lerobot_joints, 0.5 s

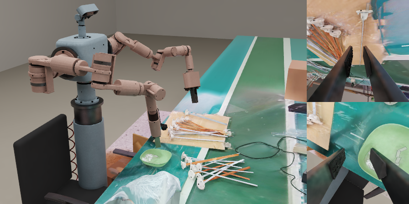R joints -1 80 -16 -68 102 61 30, 468 -131 75, 5 26 -96, 42 -88 -22, 51. L joints -134 -48 136 -101 -60 83 151, 532 411 119, 24 -24 -94, 26 95 -18, 21. Camera 978 -1621 863, -32 88 -34, 94 34 0
{"right_j1.pos": -1.0, "right_j2.pos": 80.3, "right_j3.pos": -15.5, "right_j4.pos": -67.5, "right_j5.pos": 101.9, "right_j6.pos": 61.1, "right_j7.pos": 30.1, "right_grip.pos": 63, "left_j1.pos": -134.0, "left_j2.pos": -47.6, "left_j3.pos": 136.5, "left_j4.pos": -101.2, "left_j5.pos": -60.2, "left_j6.pos": 83.2, "left_j7.pos": 151.1, "left_grip.pos": 25}

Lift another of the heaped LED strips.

{"right_j1.pos": 9.6, "right_j2.pos": 87.2, "right_j3.pos": -31.4, "right_j4.pos": -67.3, "right_j5.pos": 85.7, "right_j6.pos": 56.9, "right_j7.pos": 36.7, "right_grip.pos": 64, "left_j1.pos": -134.0, "left_j2.pos": -47.6, "left_j3.pos": 136.5, "left_j4.pos": -101.2, "left_j5.pos": -60.2, "left_j6.pos": 83.2, "left_j7.pos": 151.1, "left_grip.pos": 25}
